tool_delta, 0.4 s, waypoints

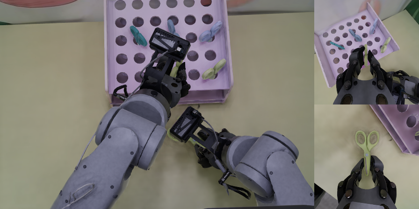R 101 994 173, -39 87 29, 62 1 79, 18. L 42 862 313, 34 59 73, 91 0 -42, 8. Camera 1037, 0 97 26, 100 0 0

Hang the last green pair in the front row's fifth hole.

R486500492500500499482 L490500508500500500492
